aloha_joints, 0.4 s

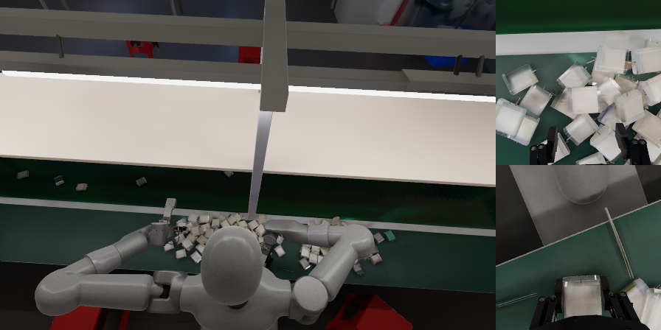R joints 79 41 -118 -112 -1 -3 60, 195 -101 37, -33 10 -94, 31 95 -1, 40. L joints -4 101 35 -132 -118 22 38, 315 340 142, 42 1 -91, 3 -100 0, 63. Camera -86 -28 1371, 55 3 -84, 7 -100 2
[-0.078, 1.766, 0.610, -2.311, -2.057, 0.384, 0.664, 0.89, 1.375, 0.709, -2.063, -1.948, -0.020, -0.053, 1.050, 0.56]

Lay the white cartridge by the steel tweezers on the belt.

[-0.078, 1.766, 0.610, -2.311, -2.057, 0.384, 0.664, 0.90, 1.488, 0.939, -1.996, -2.105, 0.131, 0.105, 1.095, 0.41]
